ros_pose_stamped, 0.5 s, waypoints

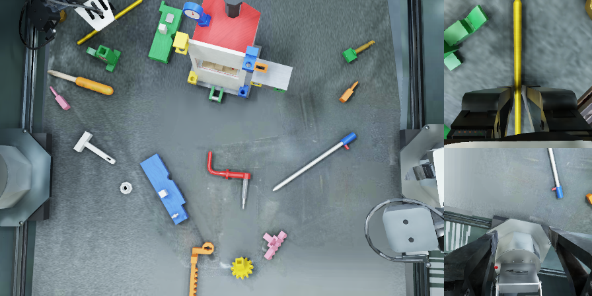R -38 -290 226, -1 4 -100, 97 26 0, 59. L 352 259 16, 0 0 -100, 82 57 0, 7. Camera 2 -2 719, 8 1 -100, -1 -100 -1
right_pose: {position: {x: -0.0382, y: -0.2898, z: 0.2265}, orientation: {x: -0.609, y: -0.793, z: -0.013, w: 0.014}}
right_gripper: {position: 0.0594}
left_pose: {position: {x: 0.3524, y: 0.2588, z: 0.0157}, orientation: {x: 0.461, y: 0.887, z: 0.001, w: 0.000}}
left_gripper: {position: 0.0075}

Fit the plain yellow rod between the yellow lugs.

right_pose: {position: {x: -0.0394, y: -0.2906, z: 0.2195}, orientation: {x: -0.607, y: -0.795, z: 0.003, w: 0.004}}
right_gripper: {position: 0.0600}
left_pose: {position: {x: 0.3275, y: 0.2487, z: 0.0778}, orientation: {x: 0.550, y: 0.830, z: 0.093, w: 0.030}}
left_gripper: {position: 0.0000}
